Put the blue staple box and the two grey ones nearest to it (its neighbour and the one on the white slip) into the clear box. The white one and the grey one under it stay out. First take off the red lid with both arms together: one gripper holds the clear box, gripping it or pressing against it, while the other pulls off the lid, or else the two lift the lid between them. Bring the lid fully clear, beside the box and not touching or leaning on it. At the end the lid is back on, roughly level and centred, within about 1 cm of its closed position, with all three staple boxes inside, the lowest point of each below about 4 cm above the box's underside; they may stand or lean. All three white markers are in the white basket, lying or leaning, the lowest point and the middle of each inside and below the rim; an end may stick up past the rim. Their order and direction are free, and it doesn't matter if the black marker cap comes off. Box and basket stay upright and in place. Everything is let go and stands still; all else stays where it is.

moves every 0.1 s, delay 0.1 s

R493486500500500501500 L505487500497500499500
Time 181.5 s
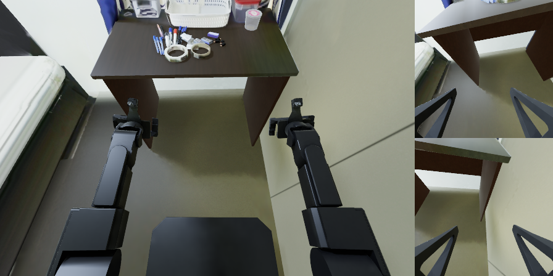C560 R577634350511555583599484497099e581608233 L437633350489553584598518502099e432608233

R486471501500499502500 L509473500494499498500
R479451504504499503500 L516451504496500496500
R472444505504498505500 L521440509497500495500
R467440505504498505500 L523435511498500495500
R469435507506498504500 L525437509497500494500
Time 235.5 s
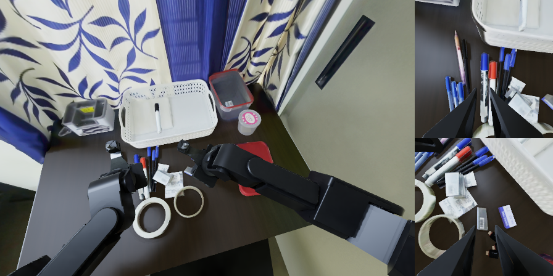C560 R488632295455587521542499591034e585598262 L440631291484587548594499534023e404599210

R497504499 L496505500
R497501499 L497503499
R497499498 L497501500
R497499498 L498501500
R497499499 L498501500
R497498499 L497500500
R498498499 L498500500
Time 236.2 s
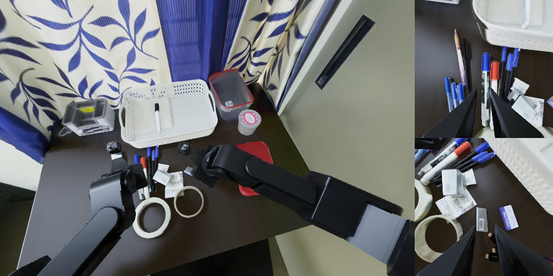C560 R488634295456587521541499591034e584598262 L439633291483587547594500534023e404599210

R499498499
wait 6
R494500499 L499502504500504500500
R488502499501498500500 L498506507501507501500
R490502499 L493506506501504503500
R498503501 L495506501
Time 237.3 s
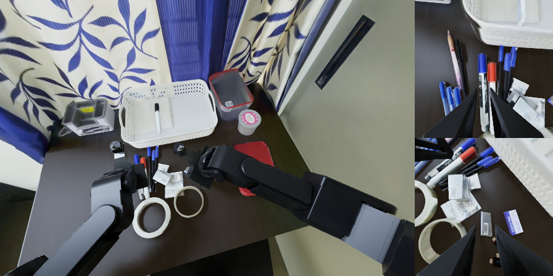C560 R484633293454587519539501592034e582599262 L439635292486586548596499528023e403598210

R504506503 L498506500
R503509503 L499507500
R504512502 L499508499
R504513502 L500508498
R504514502 L501505498
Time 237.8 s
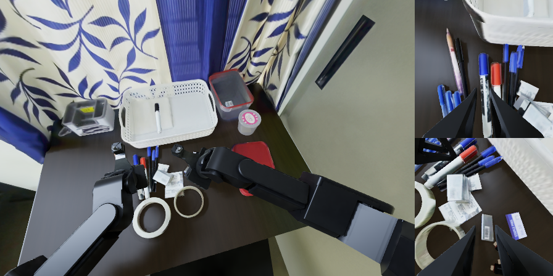C560 R483636294453586520539500592034e581599262 L438638293485586549596501527023e402598210

R504515500 L502503498
R504511499 L503500499
R504507499 L503500499
R503503500500500499478 L504500499500500499486
R503503500500500499478 L504500499500500499486
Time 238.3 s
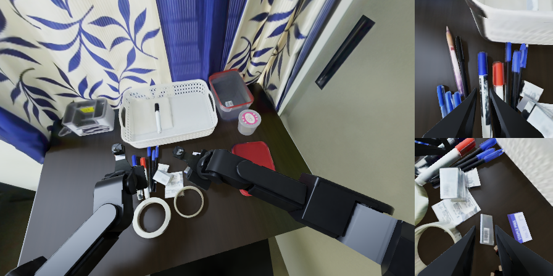C560 R484639294454586520539500592029e581599262 L437640293485586548596501527019e402598210

R503503500500501499489 L503500499500499499494
R504503500500501498490 L503500499500499499495
R503502500500500498490 L503500499500500499495
R502502500500500499490 L501500499499500499504
R502491500 L501488499
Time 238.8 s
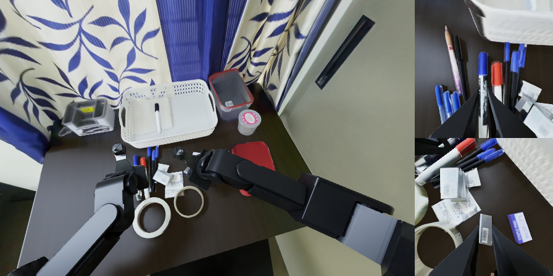C560 R484639294454586520539499592022e581599262 L438640293486586549596500528015e403598209

R502480500 L501477499
R499460501501500504490 L500458505506501502500
R496445502504500509490 L500444508511502503500
R497435506507500512490 L499437509513503503500
R499433506507500513490 L499434510514503503500
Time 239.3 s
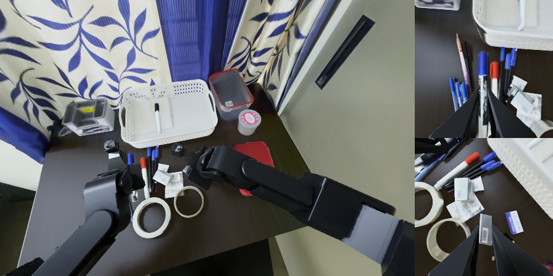C560 R484628292452585520539500592022e582599262 L438627290483585549595501530015e402597210

R500454505505500509490 L500455510511502502500
R500476504503499504490 L500476509507502501500e498499505
R501490502 L499491506503501501500
R501492504 L497492505
R501492504 L498493505
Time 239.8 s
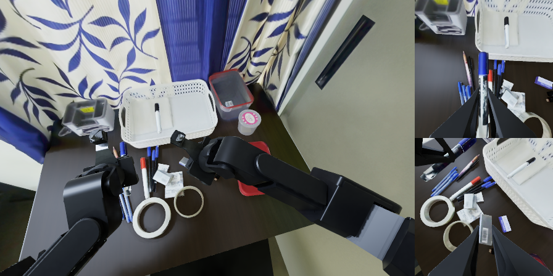C560 R483616293445580523539500592022e584597263 L439615291483580557596500528015e400596211

R501492504 L499493504
R501494503 L499494504
R501495501 L499494503
R500496500 L499495503
R500497500 L499495503
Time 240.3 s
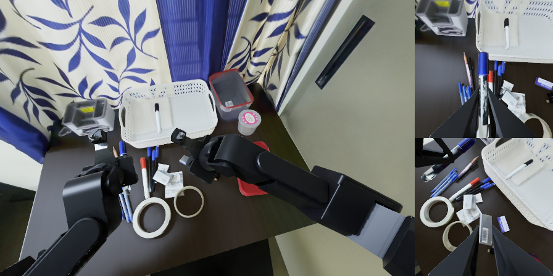C560 R484615294444580524539500592022e584597264 L439615292483580558596500528015e400596211

L500497502
L500498501
hold
hold
R508498514500505500490 L503499508
R515496527500509500490 L506499516499501501500
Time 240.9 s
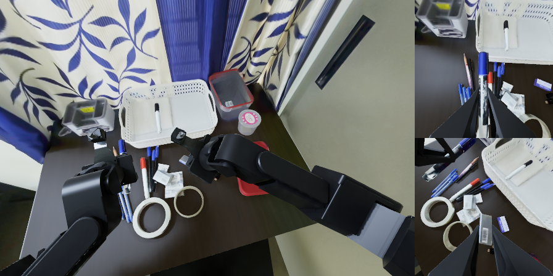C560 R484614294444579524539499592022e584597264 L438614292483579559596500528015e400596212

R513498523500508500490 L506500514
R513500523500508500490 L508504514
R516502527499510499490 L511507515498501499500
R520501534499512499490 L513504523
R520500535499512499490 L513505522
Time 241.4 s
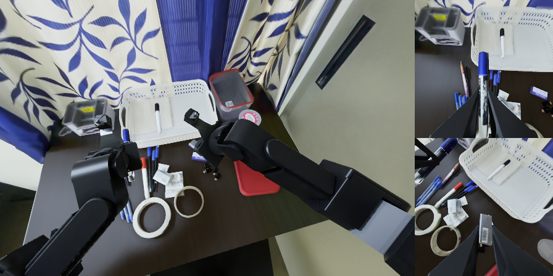C560 R491612306448579533553500585022e587595265 L441612301482578560596500528015e403599220

R520501534499511499490 L513506522498502500500
R520501533499511499490 L513507522
R522501535499512499490 L512506522e518508517
R521501534499512499490 L515507522e520508517
R521501534499512499490 L513506522
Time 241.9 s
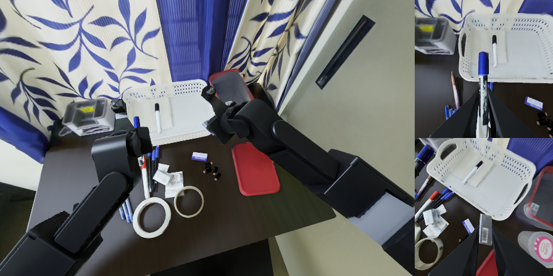C560 R500610322455579542568500574022e589593267 L446612312484578561597501525015e409602231

R520501535500512499490 L509504524499501500500
R520501535500512499490 L511505523
R519500534499512499490e500491511 L513506522
R519500534499512499490e499491512 L515506523498502499500
R517500534500511499490 L515506523498502499500
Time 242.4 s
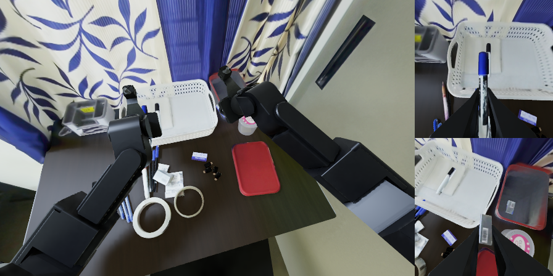C560 R510609339465579550581499558022e589590271 L450612324484578561597500524015e415603241

R517502533499511500490 L512505522
R512504534498510500490 L515506523
R509505537498510500490 L516506525497502500500
R506506532497508499490 L515506522497502500500
R504511531496507499490 L514506524e517499518
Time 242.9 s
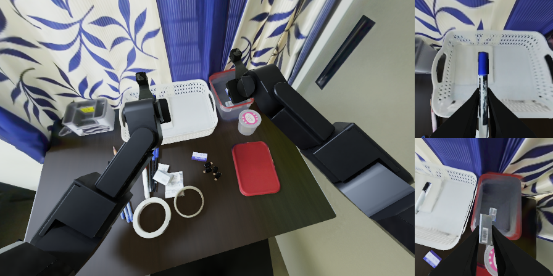C560 R518608355474580555590499544022e586586278 L455612336485578561597501523015e420602251

R501513534496508499490 L516508525498502499500e519499518
R499513527496506499490 L514508520497501498500
R497515526496505498490 L508511521497500499500
R499520530495506498490 L507518524496500499500
R497517523495505499490 L507518518495500499500
